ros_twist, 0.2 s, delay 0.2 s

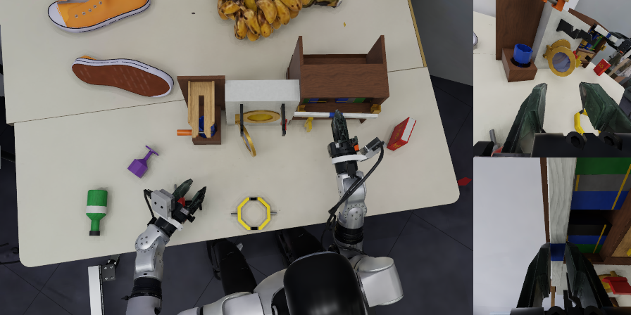R 364 -166 204, 100 -7 5, 4 -1 -100, 16. L 284 183 130, 66 -73 -16, -63 -66 42, 41. Camera 140 118 1106, 19 -4 -98, -21 -98 0

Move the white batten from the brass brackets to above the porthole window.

right_twist: {linear: {x: 0.001, y: 0.001, z: 0.006}, angular: {x: -0.04, y: -0.01, z: -0.03}}
right_gripper: {position: 0.000}
left_twist: {linear: {x: 0.000, y: 0.000, z: 0.000}, angular: {x: 0.00, y: 0.00, z: 0.00}}
left_gripper: {position: 0.041}
